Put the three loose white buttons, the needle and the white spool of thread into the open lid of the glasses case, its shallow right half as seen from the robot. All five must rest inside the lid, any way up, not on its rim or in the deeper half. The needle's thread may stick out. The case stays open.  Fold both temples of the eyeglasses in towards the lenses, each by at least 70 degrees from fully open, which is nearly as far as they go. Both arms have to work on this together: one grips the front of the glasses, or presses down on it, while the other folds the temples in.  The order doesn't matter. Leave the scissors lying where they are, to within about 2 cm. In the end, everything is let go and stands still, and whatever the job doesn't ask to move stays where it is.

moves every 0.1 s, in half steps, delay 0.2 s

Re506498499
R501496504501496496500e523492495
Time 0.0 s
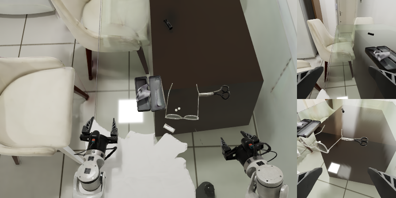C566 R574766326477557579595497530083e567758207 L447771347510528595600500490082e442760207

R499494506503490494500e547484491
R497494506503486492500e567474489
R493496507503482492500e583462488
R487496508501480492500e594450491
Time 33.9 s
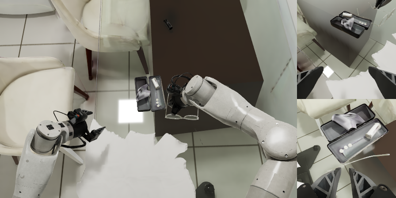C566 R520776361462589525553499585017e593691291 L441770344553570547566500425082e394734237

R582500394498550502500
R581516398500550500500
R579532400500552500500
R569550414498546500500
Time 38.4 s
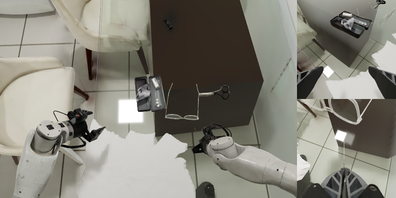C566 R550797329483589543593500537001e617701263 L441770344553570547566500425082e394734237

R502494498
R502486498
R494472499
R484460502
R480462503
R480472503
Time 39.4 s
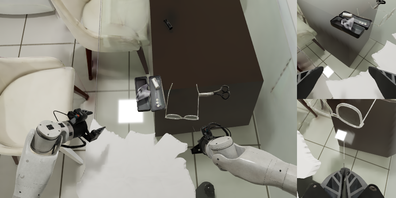C566 R548791327484589542593500537001e618699263 L441770344553570547566500425082e394734237

R497494506
R497494506
R497494505
R496496503
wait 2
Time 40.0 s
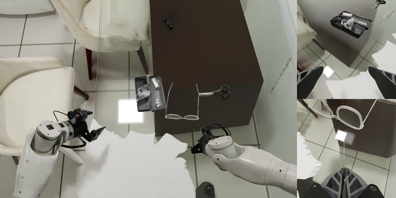C566 R547790327484589542593500537001e618699263 L441770344553570547566500425082e394734237

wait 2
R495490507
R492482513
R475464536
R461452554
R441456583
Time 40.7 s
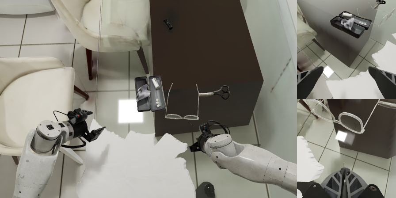C566 R545786330483589542593500536001e615699267 L441770344553570547566500425082e394734237

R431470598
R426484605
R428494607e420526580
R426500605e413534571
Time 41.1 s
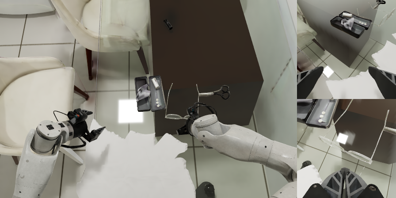C566 R530780348483589542593500537000e604699282 L441770344553570547566500425082e394734237

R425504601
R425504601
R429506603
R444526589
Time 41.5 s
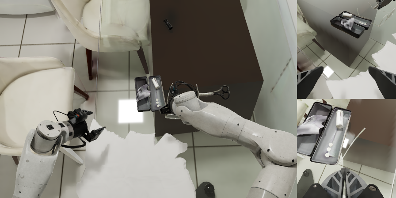C566 R514779370483589542593500537000e584703296 L441770344553570547566500425082e394734237

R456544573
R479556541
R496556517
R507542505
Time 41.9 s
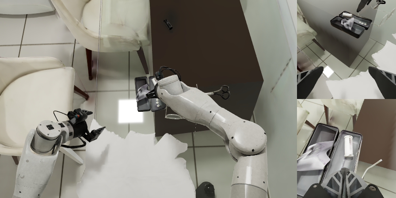C566 R502786384482589543593500537000e567706302 L441770344553570547566500425082e394734237

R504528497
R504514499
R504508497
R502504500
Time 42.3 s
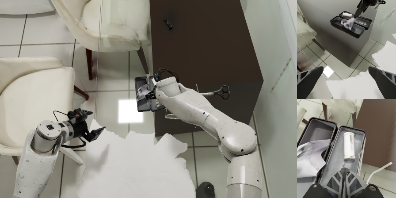C566 R503791385483589543593500536000e563709303 L441770344553570547566500425082e394734237

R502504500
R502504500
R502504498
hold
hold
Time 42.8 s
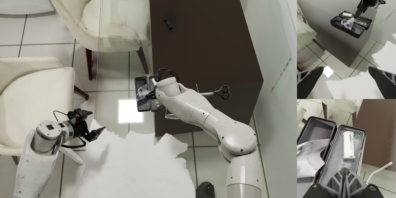C566 R503792385483589543593500536000e563709303 L441770344553570547566500425082e394734237

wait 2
R502486498
R502474498
R515448480500508500516
R529430460500514500516
R543430433500516502512
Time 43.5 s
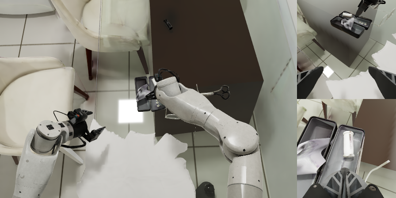C566 R505788382486589542594499534004e568707302 L441770344553570547566500425082e394734237

R552438410501520504500
R562464396500520502500
R563484390500520502500
R567496386500520500500e584520438
